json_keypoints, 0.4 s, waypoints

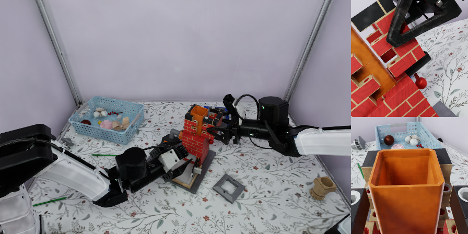R 338 -108 213, 46 85 -25, 88 -47 0, 74. L 244 3 176, 63 -77 -7, -68 -51 -53, 61. Camera -184 17 678, 77 1 -64, 1 -100 -1
{"right": {"points": [283.1, -210.0, 242.4, 296.8, -85.3, 212.9, 379.5, -129.9, 212.6]}, "left": {"points": [168.5, 95.5, 183.8, 216.5, -18.1, 154.3, 271.8, 23.4, 197.5]}}

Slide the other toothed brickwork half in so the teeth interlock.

{"right": {"points": [283.9, -207.2, 237.1, 301.6, -86.2, 204.0, 373.4, -124.0, 203.6]}, "left": {"points": [168.3, 95.3, 183.7, 216.1, -18.4, 154.2, 271.9, 23.5, 197.8]}}
